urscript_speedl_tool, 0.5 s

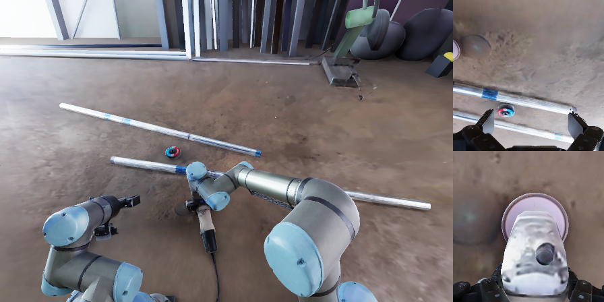R -111 919 438, 1 100 -3, 97 0 25, 68. L -381 676 364, -9 77 64, -99 0 -14, 88. Camera 971, 0 74 67, 100 0 0

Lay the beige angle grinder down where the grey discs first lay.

speedl(in_tool([-0.006, 0.000, -0.170, 0.04, 0.01, 0.10]), a=5) # right
rq_move(174) # right
speedl(in_tool([0.028, -0.179, -0.007, 0.00, 0.00, 0.00]), a=5) # left
rq_move(0) # left
